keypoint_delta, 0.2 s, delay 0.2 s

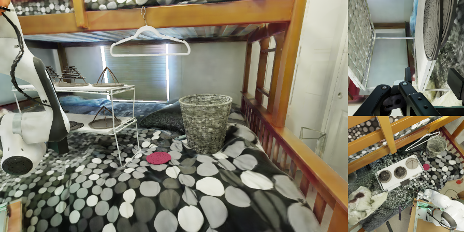R -579 293 760, -39 3 92, -3 100 -5, 52. Camera 587, -1 31 95, 100 2 0

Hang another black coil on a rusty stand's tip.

R487513537508514502510487503
